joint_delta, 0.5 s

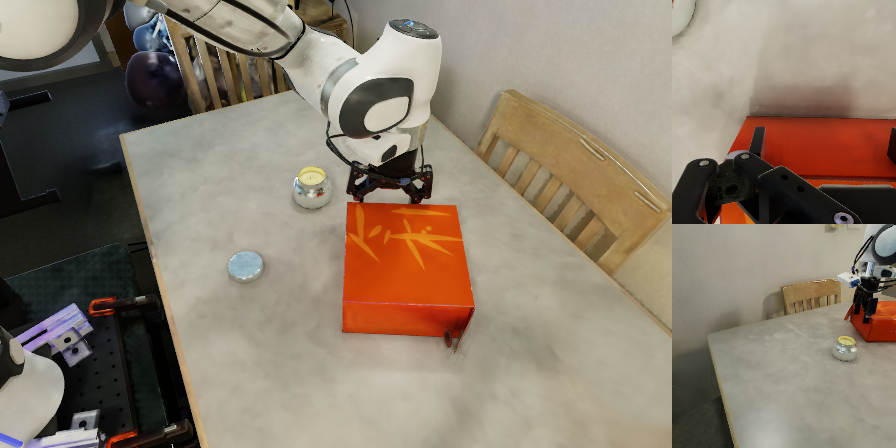R joints 0 36 5 -102 -4 136 124, 650 58 72, -3 1 -100, 87 -49 -3, 87. Camera 310 -411 673, 30 59 -75, 89 -45 0

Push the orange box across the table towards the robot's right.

R411376509288494601287501
